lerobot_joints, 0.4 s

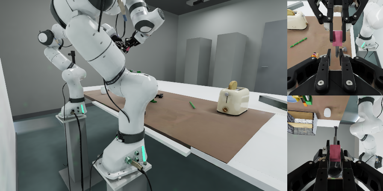R joints 4 -46 21 -139 80 107 90, 262 5 440, -4 90 -44, -100 -7 -5, 23. L joints -49 -47 3 -144 -45 131 65, 266 38 416, 6 -81 -58, -100 -6 -2, 21. Camera -346 -914 327, 62 75 -22, 77 -64 0
{"right_j1.pos": 4.3, "right_j2.pos": -45.7, "right_j3.pos": 21.3, "right_j4.pos": -139.0, "right_j5.pos": 80.3, "right_j6.pos": 107.1, "right_j7.pos": 89.7, "right_grip.pos": 26, "left_j1.pos": -49.4, "left_j2.pos": -47.4, "left_j3.pos": 2.9, "left_j4.pos": -143.6, "left_j5.pos": -44.9, "left_j6.pos": 131.4, "left_j7.pos": 64.8, "left_grip.pos": 24}

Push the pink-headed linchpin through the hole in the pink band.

{"right_j1.pos": 4.2, "right_j2.pos": -45.8, "right_j3.pos": 21.3, "right_j4.pos": -138.9, "right_j5.pos": 80.1, "right_j6.pos": 107.0, "right_j7.pos": 89.9, "right_grip.pos": 0, "left_j1.pos": -47.0, "left_j2.pos": -52.2, "left_j3.pos": 4.5, "left_j4.pos": -143.3, "left_j5.pos": -41.5, "left_j6.pos": 125.9, "left_j7.pos": 63.1, "left_grip.pos": 25}
